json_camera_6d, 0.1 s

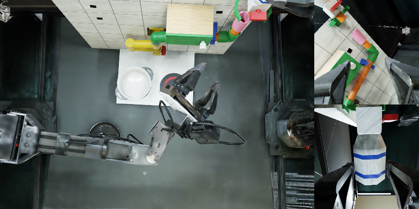R 198 -206 441, -97 -1 26, -4 100 -9, 46. L 119 -65 597, 62 -77 13, 60 58 55, 58. Camera 949, -1 -9 -100
{"right": {"position": [0.198, -0.206, 0.441], "rotation": [0.256, 0.099, 0.962, -0.035, 0.995, -0.093], "gripper": 0.046}, "left": {"position": [0.119, -0.065, 0.597], "rotation": [0.500, 0.263, -0.825, 0.605, 0.576, 0.550], "gripper": 0.058}}

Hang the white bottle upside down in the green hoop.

{"right": {"position": [0.197, -0.207, 0.453], "rotation": [0.256, 0.108, 0.961, -0.042, 0.994, -0.100], "gripper": 0.000}, "left": {"position": [0.116, -0.066, 0.581], "rotation": [0.471, 0.263, -0.842, 0.624, 0.575, 0.529], "gripper": 0.058}}
